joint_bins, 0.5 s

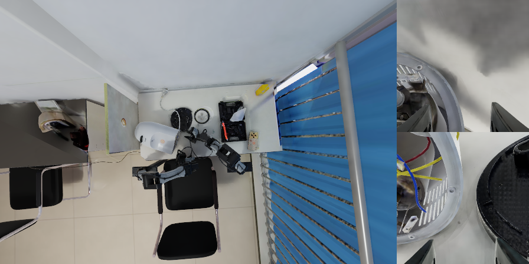R joints 47 127 52 57 -26 16, 294 29 47, 25 93 -28, 85 -35 -39, 44. L joints -83 121 80 -68 -40 11, 145 105 46, 61 34 -72, -80 29 -53, 44. Camera 249 -73 1207, 5 1 -100, -4 -100 -1

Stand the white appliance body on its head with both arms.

129 130 133 126 128 129 115 128 128 127 129 127 128 116
